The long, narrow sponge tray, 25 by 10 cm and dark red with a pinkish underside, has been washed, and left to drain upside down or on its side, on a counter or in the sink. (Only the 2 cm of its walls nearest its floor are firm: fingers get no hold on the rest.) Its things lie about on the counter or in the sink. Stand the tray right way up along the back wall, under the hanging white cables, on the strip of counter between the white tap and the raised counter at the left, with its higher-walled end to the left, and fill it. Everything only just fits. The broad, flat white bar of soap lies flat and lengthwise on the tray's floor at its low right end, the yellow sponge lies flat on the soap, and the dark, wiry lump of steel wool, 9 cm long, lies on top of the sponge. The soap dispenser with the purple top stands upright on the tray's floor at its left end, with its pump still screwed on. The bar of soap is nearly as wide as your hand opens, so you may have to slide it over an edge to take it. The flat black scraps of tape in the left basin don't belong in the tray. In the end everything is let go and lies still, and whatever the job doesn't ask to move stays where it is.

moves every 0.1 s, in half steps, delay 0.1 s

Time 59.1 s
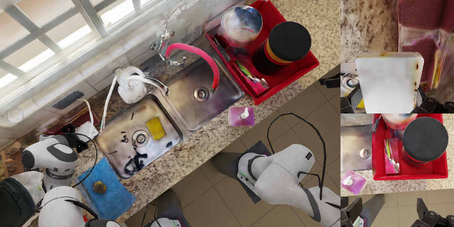C581 R638693310487597523587500550088e659672185 L389787267519593532441484580086e445658177

L465532568495498504490
L466542559495498504490
L468546553495498504490
L473540542495498504490
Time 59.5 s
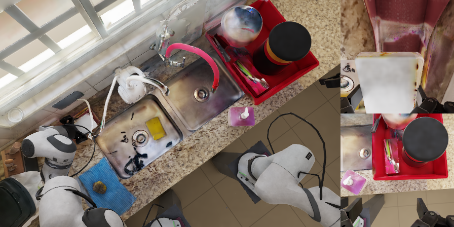C581 R638693310487597523587500550088e659672185 L386790277519593533441484579086e441664182

L477540530494498505490
L481536521494498505490
L484534513494498505490
L485530511494498505490
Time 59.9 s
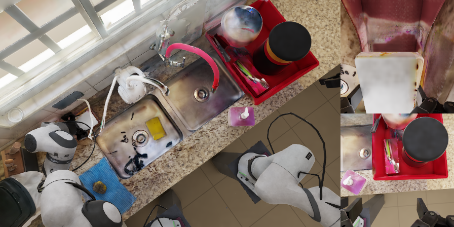C581 R638693310487597523587500550088e659672185 L385796281520593532441485579086e439669186

L483528510495498507490
L483526510494498508490
L484520509494498508490
L488516506496498509490
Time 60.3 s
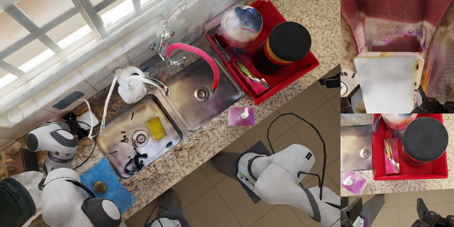C581 R638693310487597523587500550088e659672185 L385799281521592532441486580086e438672187

L495514504496498509490
L493514503496498509490
L493514503496496509490
L493514503494496508490
L492512502494496508490
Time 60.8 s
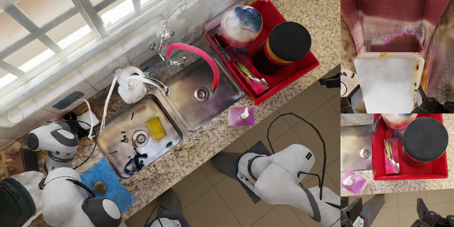C581 R638693310487597523587500550088e659672185 L385799282521593532441486580086e438672187

L492512502494496508490
L490512500496498509490
L491512499497498508490
L494510498
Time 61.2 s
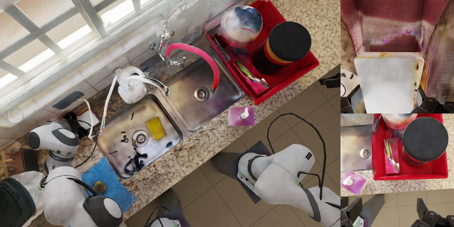C581 R638693310487597523587500550088e659672185 L385800282518593531441485579086e438672188

L498506496
hold
hold
hold
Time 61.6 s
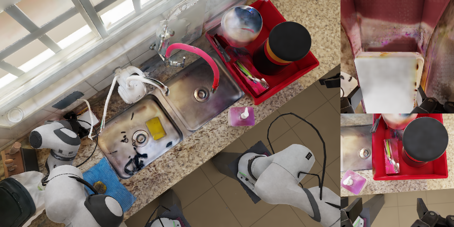C581 R638693310487597523587500550088e659672185 L384801282517594531441485579086e439672189

hold
hold
hold
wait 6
L501500498498502499514
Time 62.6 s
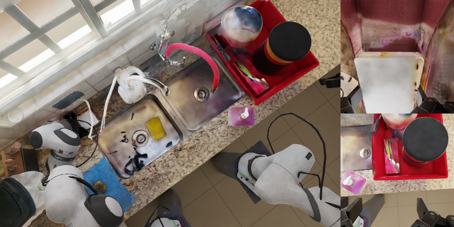C581 R638693310487597523587500550088e659672185 L384801282516594531440484579086e439672189

hold
hold
hold
L502498504
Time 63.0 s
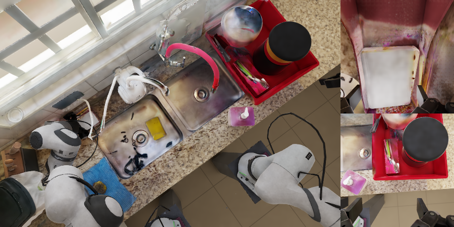C581 R638693310487597523587500550088e659672185 L384801281516594530441485579088e439672189

L502498504
L502498504
L502498504
L502498504
L499496504
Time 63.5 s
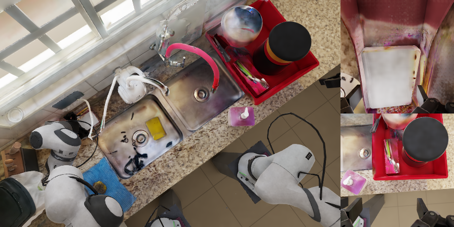C581 R638693310487597523587500550088e659672185 L385801281517594530441485579088e439672189

L497496505
L497496505
L497496505
L498498503
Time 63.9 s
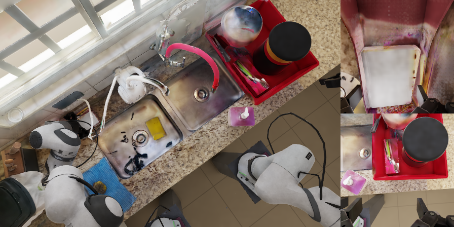C581 R638693310487597523587500550088e659672185 L385801281517594530441485579088e439672189

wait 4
L495460479
L489418456
L498414428
L513424407
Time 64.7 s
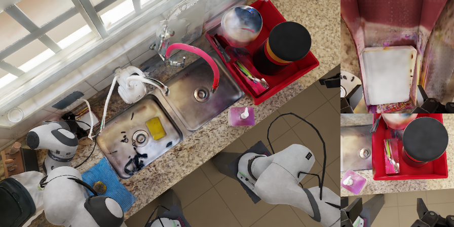C581 R638693310487597523587500550088e659672185 L383797280517594530441485580088e440670187

L533448389
L540472403
L552486407501502498500
L559492410503504499500
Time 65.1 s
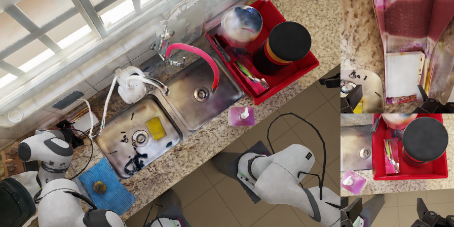C581 R638693310487597523587500550088e659672185 L383789268517594529441486580088e443661181

L566496407504506501500
L555494424505504503500
L566502436504510505500
L579508448505516506500
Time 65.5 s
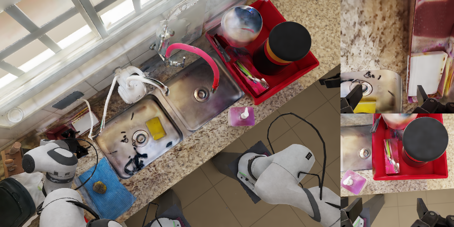C581 R638693310487597523587500550088e659672185 L390789258519594528444487582088e447655176

L595518454505520506500
L579516462505516506500
L581518463505518506500
L581520466505522506500
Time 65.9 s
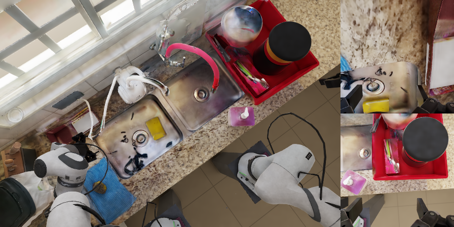C581 R638693310487597523587500550088e659672185 L401792253521594527453486587088e451652174

L589524466505524506500
L574518470504520508500
L576520470504520508500
L579520469506522509500
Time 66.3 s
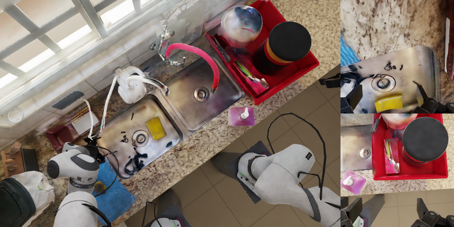C581 R638693310487597523587500550088e659672185 L413797250524594525464484592088e453651174

L588524468506524509500
L572518469504518508500
L574520470504522508500
L576522474504526508500
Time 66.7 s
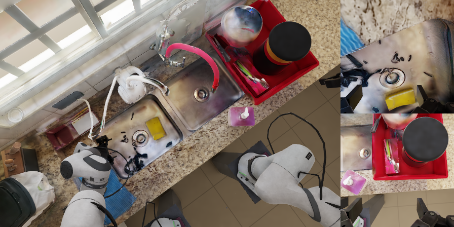C581 R638693310487597523587500550088e659672185 L424801248525594524476482595088e455650174

L585526476504530508500
L567520480504522508500
L568522486503526509500
L572528494505530511500
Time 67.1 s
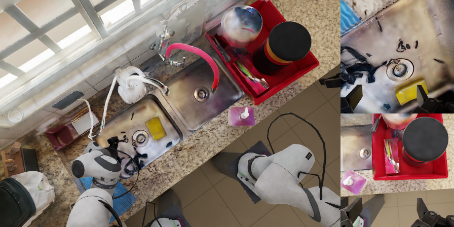C581 R638693310487597523587500550088e659672185 L435804246527594521490481598088e456650175

L570528497505530511500
L579536506505536511500
L581540509505542511500
L565534508503536509500
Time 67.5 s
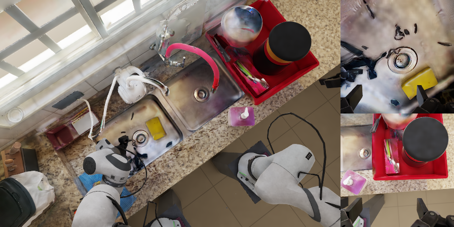C581 R638693310487597523587500550088e659672185 L446808247528594518507479598088e457651177

L565536515503538509500
L566538524503544509500
L550530520504534508500
L552534531506538509500
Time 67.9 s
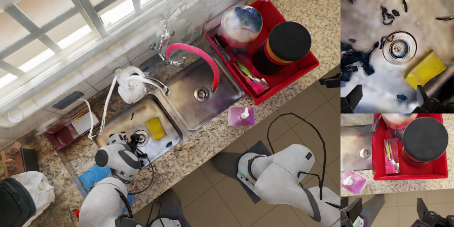C581 R638693310487597523587500550088e659672185 L457812250529595513527479594088e458653182

L552536538506542509500
L553542546506550509500
L556546556506552509500
L552548562506554509500
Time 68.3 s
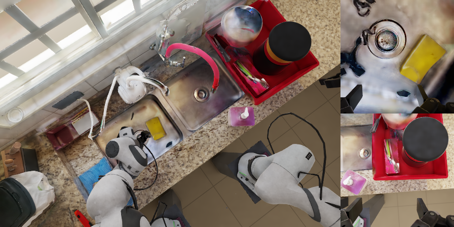C581 R638693310487597523587500550088e659672185 L466816255528596508548479585088e459656188

L547548566506556509500
L535546565505554506500
L526542561504548505500
L517538553502540504500
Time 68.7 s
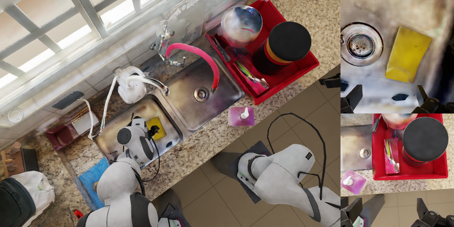C581 R638693310487597523587500550088e659672185 L473821263525597503570479568088e462662196

L510532546503532502500
L507528539503526502500
L505524532502522501500
L504520527502518501500
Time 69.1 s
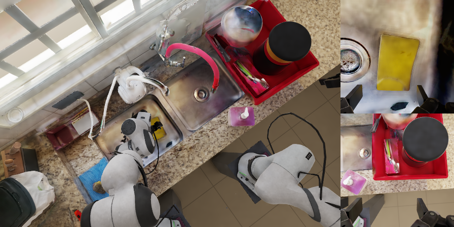C581 R638693310487597523587500550088e659672185 L474825270524597501581480556088e463667202

L504516522502516501500
L505516521502516501500
L505514521500516500500
L506514519500514500500
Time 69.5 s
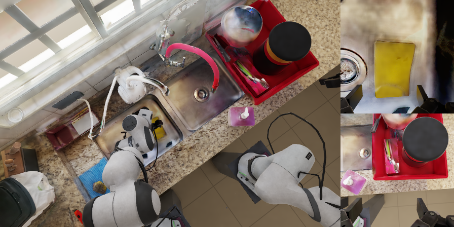C581 R638693310487597523587500550088e659672185 L474826273523597499585480549088e463669204

L505512513500510500500
L506510509
L505508503
L503506502
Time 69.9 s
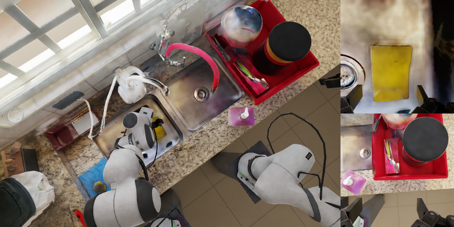C581 R638693310487597523587500550088e659672185 L475827275523597499587481546088e463671205

L503506502
L504504501
L504504501
L504504501
hold
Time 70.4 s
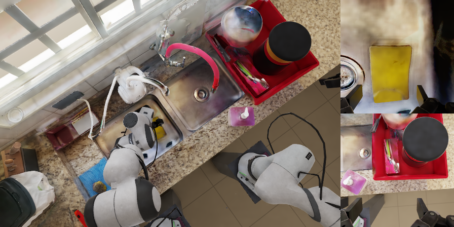C581 R638693310487597523587500550088e659672185 L475828275523597498587480545088e463671205

hold
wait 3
L500522500504500501500
L500544500507500500500
L501566503510500500500
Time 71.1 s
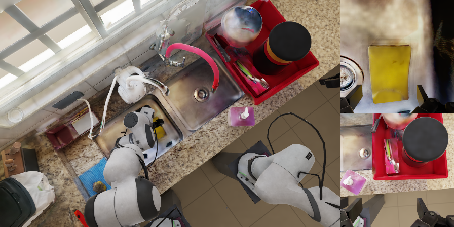C581 R638693310487597523587500550088e659672185 L475829275523597498587480544088e463673206

L501580503512500501500
L508564510509500504500
L516540516504498508500
L515518520500498510500
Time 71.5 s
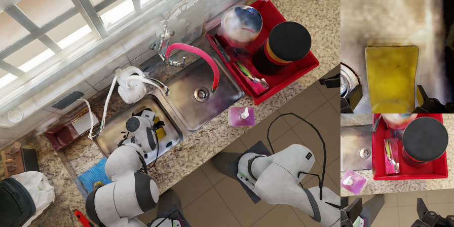C581 R638693310487597523587500550088e659672185 L476838274522597501588479543088e462678209

L512502521500498514500
L508496517497496515500
L503496509496496517500
L498500503493496517500
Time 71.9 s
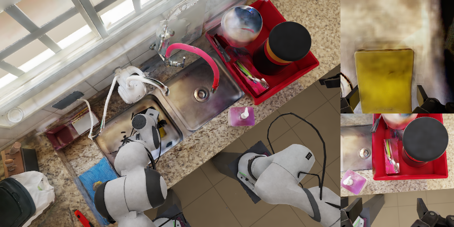C581 R638693310487597523587500550088e659672185 L478841276517599500590485542088e468680213

L497504501491496520500
L498500499493494514500
L500498500496494509500
L498498499498494503460
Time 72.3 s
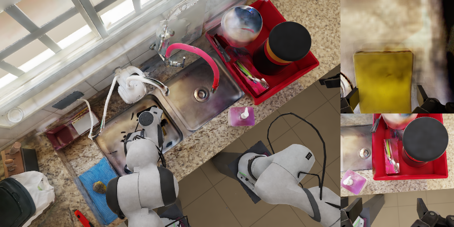C581 R638693310487597523587500550088e659672185 L478841277508600497591494542088e476680215

L495498497499494502460
L493498495499494502460
L501496498500494500460
L506498499500496500460
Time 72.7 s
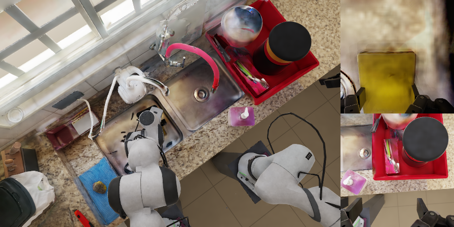C581 R638693310487597523587500550088e659672185 L477841277507600496590496543070e477680215

L506498499500496500460
L506498499500498500460
L506498499
L506498499
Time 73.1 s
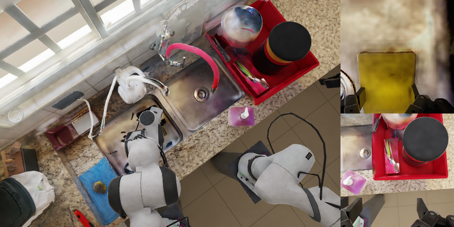C581 R638693310487597523587500550088e659672185 L477841277507600496590496544070e477680215

L506498499
L504498498
L504452498
L504408498
L502410497
